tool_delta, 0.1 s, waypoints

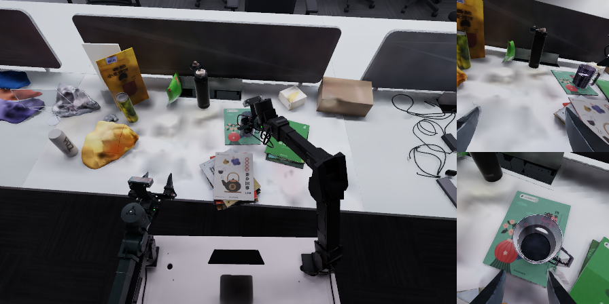R 105 828 683, -24 71 67, 93 -2 35, 44. L -241 811 416, 15 4 99, 97 -18 -14, 88. Camera 978, 1 84 54, 100 -1 0

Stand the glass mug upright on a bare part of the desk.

R516489516504493498499
